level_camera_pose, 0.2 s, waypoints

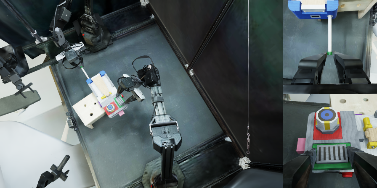R -102 863 240, -70 50 -51, -58 2 81, 43. L -325 889 439, 28 87 -40, -83 1 -56, 11. Camera 1037, 0 95 30, 100 0 0
R474716310430550449442502581043 L419722360528587460417501444011

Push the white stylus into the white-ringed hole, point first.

R474716310430550449442502582000 L419722359527588460417500444000
